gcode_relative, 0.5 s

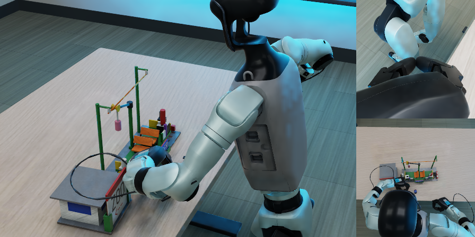R 68 -182 60, -38 53 -76, 81 59 1, 0, tips -9 79 122, -7 86 119, -47 42 56. L 200 57 38, -46 -28 -84, 26 -95 18, 28, tips 11 61 126, 11 97 129, 46 40 54. Camera -291 1056 861, 37 -79 -50, -91 -42 0

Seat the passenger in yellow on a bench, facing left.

T2 G91 G1 X-5.2 Y-3.5 Z-9.0 A0.1 B-0.4 C0.1 S34.5
